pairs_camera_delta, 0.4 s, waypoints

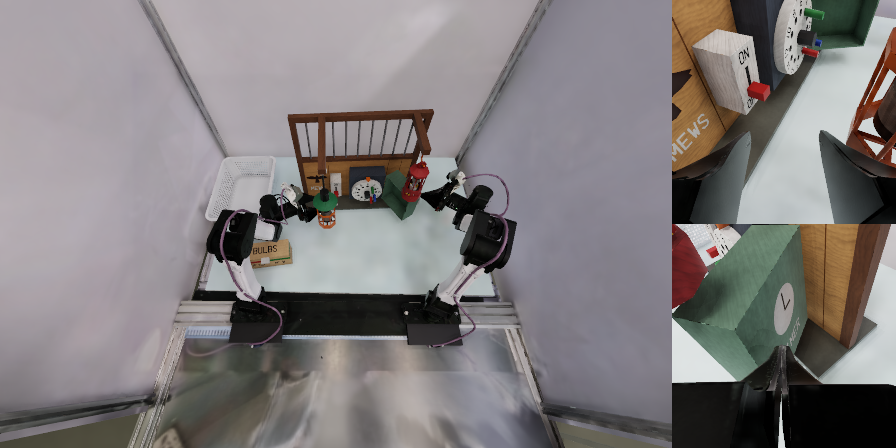R 340 -114 979, -79 -50 34, 61 -61 51, 0. L -75 -80 997, 90 -40 20, 44 77 -45, 60. Camera 961, -2 -50 -86

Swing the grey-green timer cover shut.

R: position x=+0 y=+2 z=+2 rotation rx=-1.3 ry=-0.6 rz=+0.3 | L: position x=+0 y=+0 z=+0 rotation rx=+0.1 ry=+0.0 rz=+0.0 grip=+1
